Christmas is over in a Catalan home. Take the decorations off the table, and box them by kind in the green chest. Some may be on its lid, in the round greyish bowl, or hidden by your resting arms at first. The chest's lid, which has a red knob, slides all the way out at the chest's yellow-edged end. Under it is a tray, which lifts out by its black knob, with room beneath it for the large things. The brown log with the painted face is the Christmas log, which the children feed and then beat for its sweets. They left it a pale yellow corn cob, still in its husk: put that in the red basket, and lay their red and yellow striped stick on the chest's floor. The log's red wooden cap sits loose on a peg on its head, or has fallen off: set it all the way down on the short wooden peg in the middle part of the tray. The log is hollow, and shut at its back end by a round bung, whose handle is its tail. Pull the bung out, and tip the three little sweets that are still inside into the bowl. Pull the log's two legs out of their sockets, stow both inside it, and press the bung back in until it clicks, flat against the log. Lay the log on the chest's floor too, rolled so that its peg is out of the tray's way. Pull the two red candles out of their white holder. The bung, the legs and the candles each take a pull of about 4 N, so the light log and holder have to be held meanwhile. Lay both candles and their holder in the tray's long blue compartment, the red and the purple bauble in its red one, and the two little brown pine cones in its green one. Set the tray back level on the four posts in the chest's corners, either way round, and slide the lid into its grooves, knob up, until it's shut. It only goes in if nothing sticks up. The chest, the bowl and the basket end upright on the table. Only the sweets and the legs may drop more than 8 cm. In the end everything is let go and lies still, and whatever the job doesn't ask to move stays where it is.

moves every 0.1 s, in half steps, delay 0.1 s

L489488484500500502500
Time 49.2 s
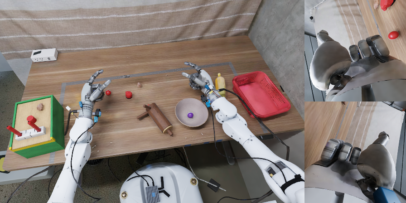C557 R541671406403493525479465409095e609654276 L451665389584489552454536581095e435653244

L480476468499498504500
L460458442498498510500
L454446420498498512500
L447438413497496514500
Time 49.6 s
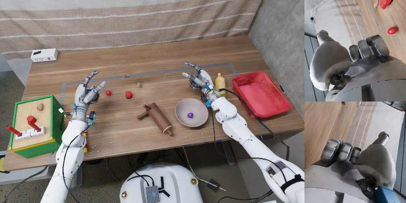C557 R541671406403493525479465409095e609654276 L445659381584493553452535581095e429650235

L451440412497498514500
L455454423498498512500
L455466435498498512500
L458474441496498509500
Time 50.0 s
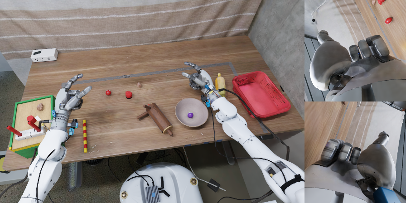C557 R541671406403493525479465409095e609654276 L436648365584501555448531579095e418640218

L472482464499498506500
L470488464499498508500
L457490455498498510500
L447484447498498512500
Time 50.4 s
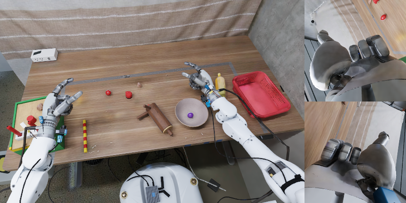C557 R541671406403493525479465409095e609654276 L429645357583506556445530578095e415633210

L464492465499498508500
L464492465499498508500
L457490455496498509500
L445484447498498512500
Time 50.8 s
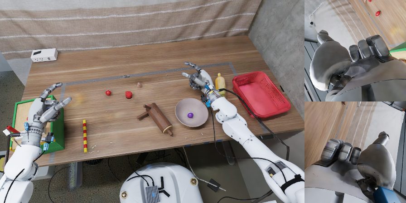C557 R541671406403493525479465409095e609654276 L421643349581512557442527577095e413627203

L464488463499498508500
L460494466499496508500
L451496458498498512500
L438492450498496512500
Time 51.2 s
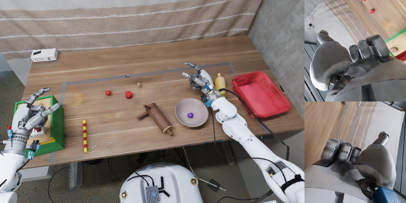C557 R541671406403493525479465409095e609654276 L413641341580518557440524576095e414622196

L457494468499496508500
L456502472499498508500
L447506468498498512500
L428510462495494513500
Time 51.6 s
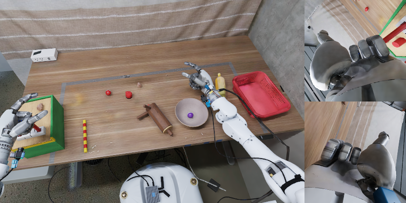C557 R541671406403493525479465409095e609654276 L404641334578524558438521575095e415620192

L452506475499496508500
L452506475499496508500
L445508467498498512500
L432508463497496514500
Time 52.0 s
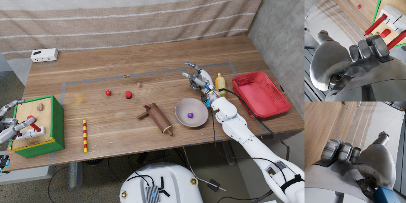C557 R541671406403493525479465409095e609654276 L394642328575531559435518574095e415620191

L452506475499496508500
L451510481499496508500
L441516479498498512500
L427518476498496512500
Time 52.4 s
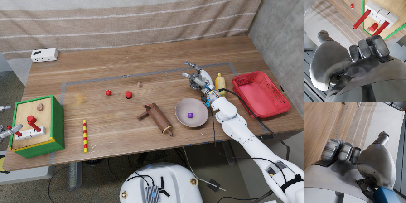C557 R541671406403493525479465409095e609654276 L383644323571537560432514572095e415620191

L456512486499498508500
L458516494499498508500
L456520498498498510500
L450522497499496508500
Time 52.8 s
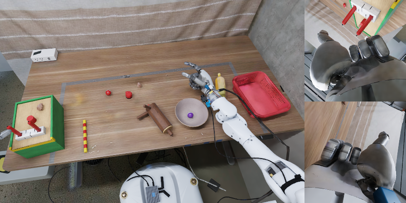C557 R541671406403493525479465409095e609654276 L373648320568542560430510571095e413621195

L460518497499498506500
L468514498499500506500
L474510499499500506500
L480508500
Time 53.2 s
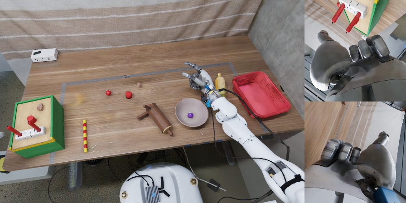C557 R541671406403493525479465409095e609654276 L365651319565546561429508570095e412623201

L484508501500498502500
L486508499
L486506499499500504500
L486506499
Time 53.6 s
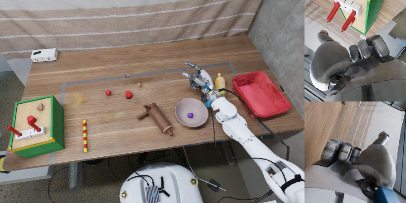C557 R541671406403493525479465409095e609654276 L362652319564547561428507570095e411624204

L487506502
L494504501
hold
hold
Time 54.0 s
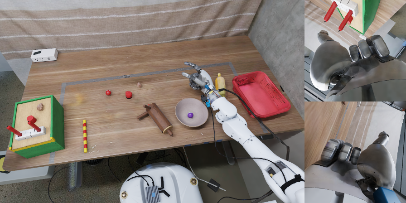C557 R541671406403493525479465409095e609654276 L360653318563548561428506570095e411625207

hold
L504506503500500502460
L506510503500500502460
L511518504500500500473
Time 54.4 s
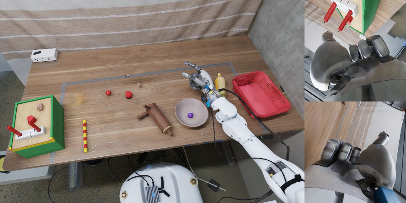C557 R541671406403493525479465409095e609654276 L360654319563549561428506570062e411625207

L513526505500500500489
L517530505
L515528507
L517524509
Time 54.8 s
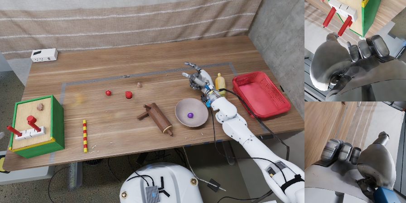C557 R541671406403493525479465409095e609654276 L362658320563549560428506570041e412626207

L514520511
L512516510
L511514508
L507508505
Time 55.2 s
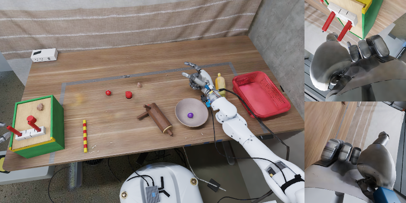C557 R541671406403493525479465409095e609654276 L365662321563549560428506570041e412628208

L507508505
L509508508
L511510508
L509508508
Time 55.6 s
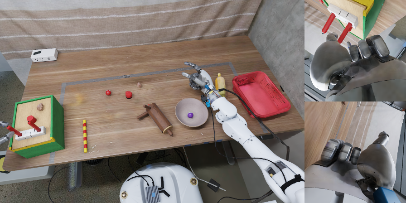C557 R541671406403493525479465409095e609654276 L366663323563549561428505570041e413629208

L504506503500498498460
L502504500500498498460
L500504500500500500492
L500504500498500500492
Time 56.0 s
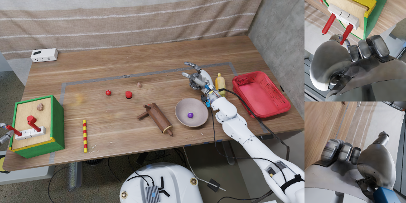C557 R541671406403493525479465409095e609654276 L367664323563549561428505569011e413629208

L500504498498500500492
L500504498
hold
hold
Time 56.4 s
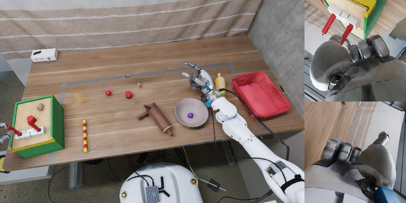C557 R541671406403493525479465409095e609654276 L367664323563549561428506569011e413629207

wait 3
L500496500
L500490500
L500462500
L500436500
L500408502
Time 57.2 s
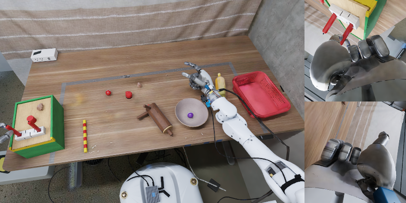C557 R541671406403493525479465409095e609654276 L367661323563549560428508569011e412627205

L500398502
L500412502
L500432502
L502462502
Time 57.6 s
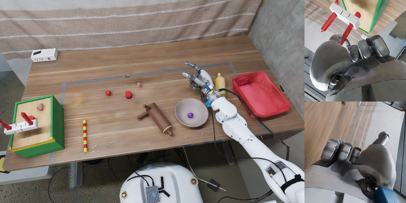C557 R541671406403493525479465409095e609654276 L367646323563549560428507569011e411619199

L502478502
L502486502
L499488504
L499488504
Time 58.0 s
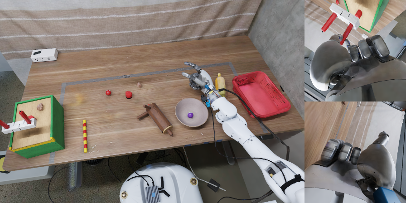C557 R541671406403493525479465409095e609654276 L367644323563550560428507569011e411618198

L499488504
L502490502
L500492502
L500496502
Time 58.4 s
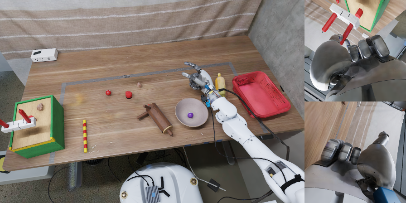C557 R541671406403493525479465409095e609654276 L367643323563549560428506570011e411618198

L500498500
hold
hold
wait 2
L518506512500498498492
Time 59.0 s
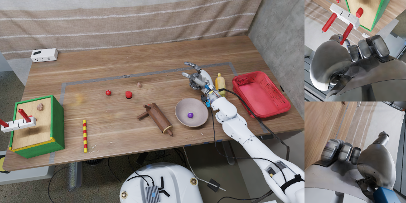C557 R541671406403493525479465409095e609654276 L367642323563549560428506570011e411618198

L536510523499496494492
L557518531498496491492
L565520534498496491492
L569522535498498491492
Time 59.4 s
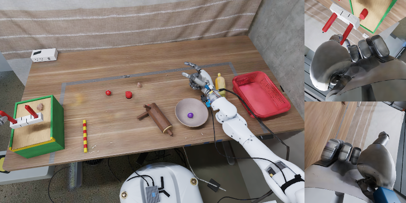C557 R541671406403493525479465409095e609654276 L374644328562547563426509567011e412618196

L547518521497500495492
L547518521497500495492
L553520530497496493492
L570522538496498491492
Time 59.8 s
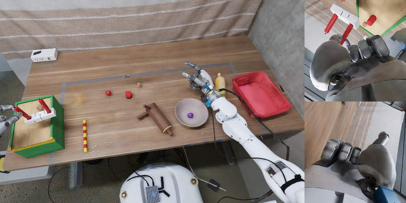C557 R541671406403493525479465409095e609654276 L383646334562545564425512565011e413618194

L549516523497500493492
L548514525499500494492
L553518532499500494492
L572520540497502493492
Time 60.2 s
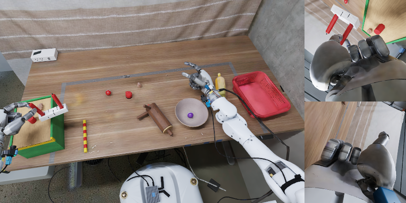C557 R541671406403493525479465409095e609654276 L393650340563543565424517563011e413620195

L548514525
L548512525499504496492
L553518532499502496492
L568520539499504494492
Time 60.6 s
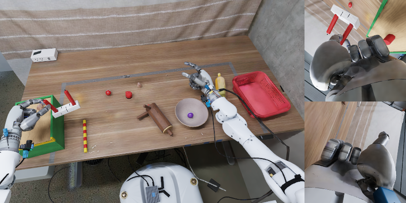C557 R541671406403493525479465409095e609654276 L403652346565541564425520563011e412621198

L548514525499504496492
L546512527499504496492
L555514535499504496492
L570518540497506493492
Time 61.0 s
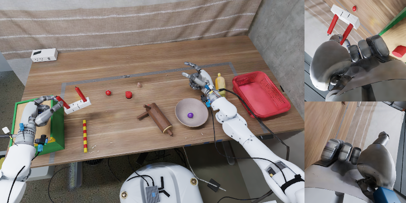C557 R541671406403493525479465409095e609654276 L412655352567540563427523564011e411623203

L546512525
L546512525
L555516533499502496492
L570520540497504493492
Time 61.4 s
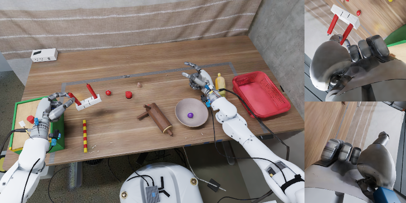C557 R541671406403493525479465409095e609654276 L422658358569538561428525565011e411626208

L546510527
L548510527501504496492
L555514533501506496492
L566520539501508496492
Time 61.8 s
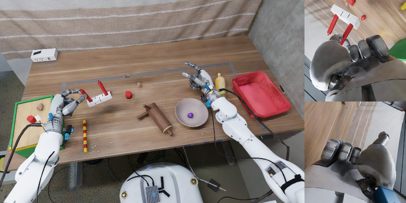C557 R541671406403493525479465409095e609654276 L432660364571537560430528566011e412630214

L544512527
L544512527500506500492
L553516534500508502492
L566518539502510500492
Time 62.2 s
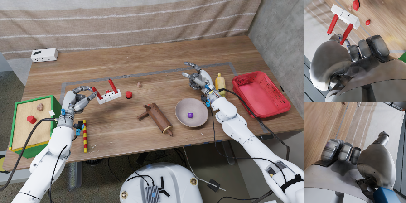C557 R541671406403493525479465409095e609654276 L441663370574536557433528569011e414635221

L546512525502508500492
L544512525500508500492
L553516534500508500492
L568518539502510500492
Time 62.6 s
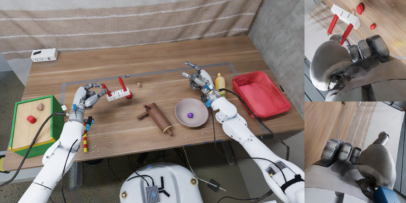C557 R541671406403493525479465409095e609654276 L451666376576536553437526573011e417640228

L546512525500508500492
L544512527500508500492
L553516534502508502492
L568520537502512500492
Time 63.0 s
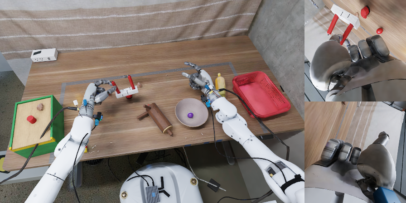C557 R541671406403493525479465409095e609654276 L460669382579537550440525576011e421644235

L548510525500508500492
L544510527502508500492
L553514534504510503492
L568520537502512502492
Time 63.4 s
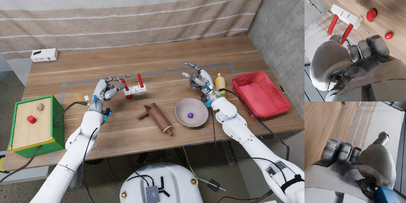C557 R541671406403493525479465409095e609654276 L470671388581536545445523580011e425647243

L544512525502506502492
L544510525503508505492
L553516532505510507492
L568518539505514507492
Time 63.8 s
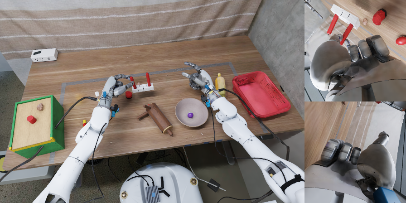C557 R541671406403493525479465409095e609654276 L479674394583538542449520583011e431649251

L546512525503510505492
L544512527503508507492
L553516532504510509492
L568516537507514507492
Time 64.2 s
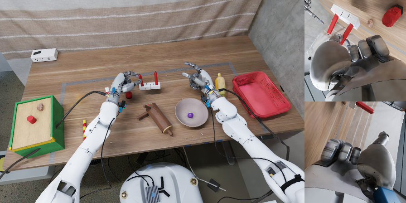C557 R541671406403493525479465409095e609654276 L489677400583541538453515587011e436649259

L544510525505510505492
L535528521503508507492
L538546525503508507492
L539544521501508504492
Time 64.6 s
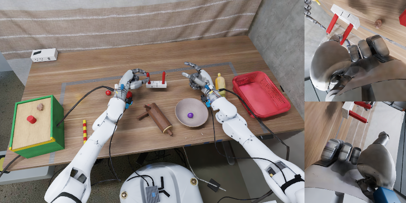C557 R541671406403493525479465409095e609654276 L498681405584543534459509591011e444648269

L521552510
L505564505
L502556500
L500536500
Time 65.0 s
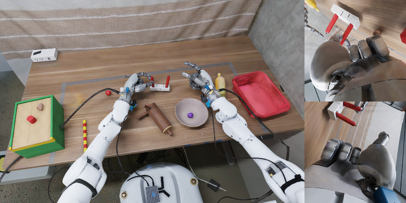C557 R541671406403493525479465409095e609654276 L502691407584543532461508592011e454645278

L497512504500500502532
L502504502500500502532
L502500500500500502523
L502502498
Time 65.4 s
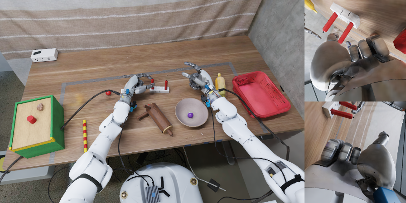C557 R541671406403493525479465409095e609654276 L502693407584544532461508592036e458644281

L501506496
L500506498
L500504498
L502476498
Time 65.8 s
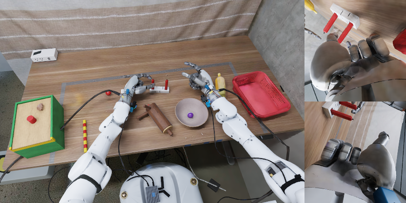C557 R541671406403493525479465409095e609654276 L502694407584544532461509591037e456644280

L502448498
L500432498502502498533
L505430497502502498533
L502458498500500498515
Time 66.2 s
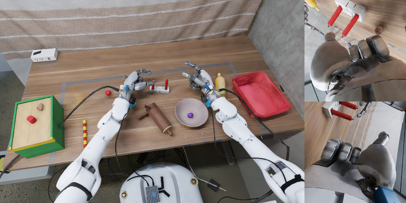C557 R541671406403493525479465409095e609654276 L502685407584545532461508592061e449646274

L500482498
hold
hold
hold
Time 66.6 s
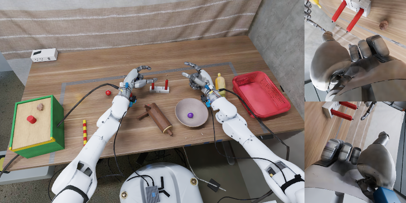C557 R541671406403493525479465409095e609654276 L502681407584544532461509592069e446647272

hold
L498452500
L500404500
L504368503
L506366499
L502420498
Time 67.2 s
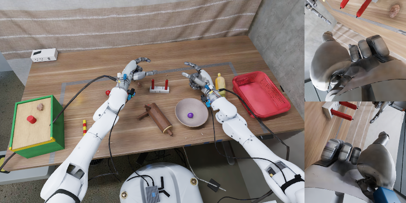C557 R541671406403493525479465409095e609654276 L502664407584545532460510591069e440645270

L502464500
hold
hold
hold
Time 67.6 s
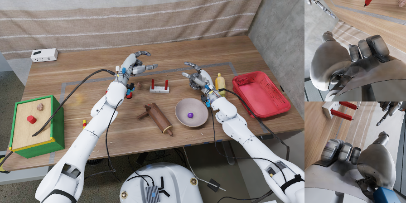C557 R541671406403493525479465409095e609654276 L502657407584544532461509592069e437644269

L490504498500500502500e496500497
L458514494499498508500e488502486
L410528489495494517500e475504469
L359540482489490524500e464504455
L318546470486488530500e456500441
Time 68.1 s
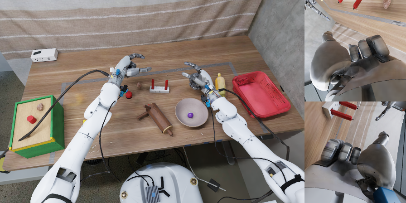C557 R541671406403493525479465409095e609654276 L491662405579553531459508591069e434644265

L284550456483484537500e450496432
L256548436480480541500e447492423
L241534417476476542500e448484419
L236518400473474546500e448478419
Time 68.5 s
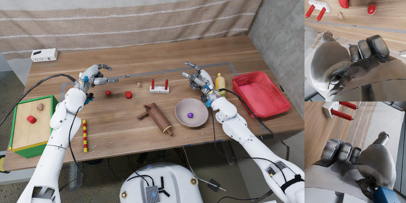C557 R541671406403493525479465409095e609654276 L448672394558576529448507585069e425643252

L246496390473472544500e451470424
L265476383474472540500e458466429
L297462387477474536500e465466438
L337452402482476529500e473468450
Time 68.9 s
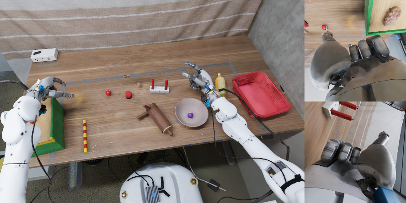C557 R541671406403493525479465409095e609654276 L399672372526595519432504573069e416637238

L384456423486482522500e480474464
L432472453492488513500e488484477
L473486481499496504500e496494489
L495498495
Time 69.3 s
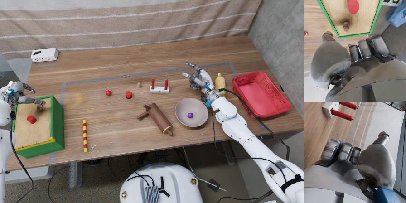C557 R541671406403493525479465409095e609654276 L378665359512598513424501564069e412633232

hold
hold
hold
L498502500500490500479
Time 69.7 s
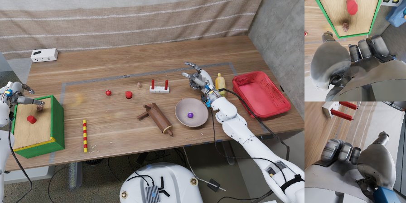C557 R541671406403493525479465409095e609654276 L378665358512598513424501565069e412633231

L496504499500482500479
L501510496500474500493
L500514490500466500500
L504522491498466498500
